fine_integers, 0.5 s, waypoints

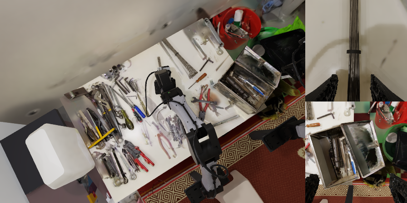R 274 -272 306, 44 1 -90, 0 -100 -1, 94. L 539 129 14, 47 -21 -85, -41 -91 0, 44. Camera 316 335 1032, 16 -10 -98, -53 -85 0
27414,-27236,30596,-30477,39,-7007,9400,53875,12915,1414,28585,-6136,8001,4412

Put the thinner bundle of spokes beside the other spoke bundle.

27411,-27235,30597,-30477,39,-7006,9400,53875,12915,1414,28617,-6051,8032,0
